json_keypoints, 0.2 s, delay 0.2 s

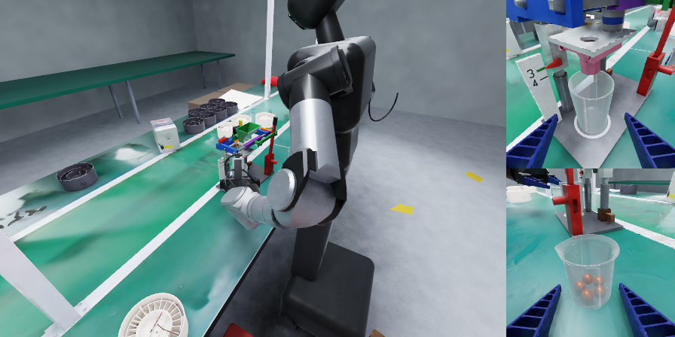R 150 -224 16, 51 84 -20, 85 -52 -1, 72. L 249 156 105, 54 -80 -25, -83 -56 0, 83. Camera -163 769 644, 41 -72 -56, -87 -50 0
{"right": {"points": [89.2, -324.0, 39.8, 111.1, -199.5, 16.6, 189.7, -247.6, 15.9]}, "left": {"points": [184.2, 252.3, 134.7, 206.1, 127.0, 104.7, 292.0, 184.6, 105.0]}}

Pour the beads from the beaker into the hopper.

{"right": {"points": [94.4, -315.2, 38.2, 116.3, -190.6, 15.4, 195.1, -238.9, 14.6]}, "left": {"points": [184.4, 252.3, 134.5, 206.2, 127.0, 104.4, 292.4, 184.8, 104.9]}}
